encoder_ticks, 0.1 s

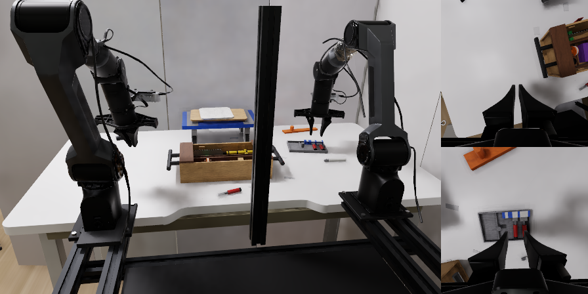R joints -1 114 -76 -4 47 14, 406 -326 63, 14 -4 -99, -22 -97 0, 29. L joints -6 67 -31 -6 38 13, 227 271 131, 33 -9 -94, -25 -97 0, 7. Camera -617 126 475, 91 -10 -40, -11 -99 0
2033,3346,1188,1998,2580,2209,29,1983,2813,1692,1984,2485,2191,7

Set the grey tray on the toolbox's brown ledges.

2045,3362,1164,2004,2607,2315,31,1983,2813,1692,1984,2485,2191,6
